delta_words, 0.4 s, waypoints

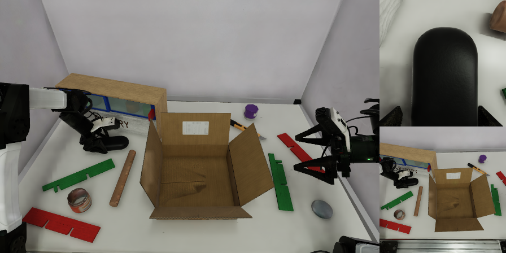R 266 404 365, -85 42 31, -35 -1 -94, 95. L -315 663 628, 47 88 8, 16 0 -99, 81. Camera 678, 1 67 74, 100 -2 0

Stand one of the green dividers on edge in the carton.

R right 0 tipaway 0 L right 5 up 65 near 12 tipnear 2 ccw 2 tipleft 2 open 1
